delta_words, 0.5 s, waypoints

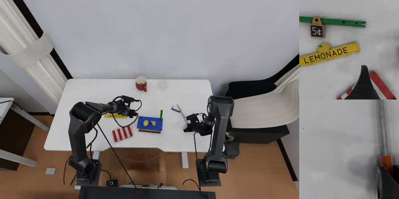R 272 1076 443, -19 86 47, 93 0 37, 11. L -149 958 483, 6 95 32, 96 4 -28, 50. Camera 1090, -1 85 52, 100 1 0

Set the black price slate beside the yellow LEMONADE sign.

R close 11 L left 104 down 70 away 95 tipnear 15 cw 6 tipleft 4 open 1
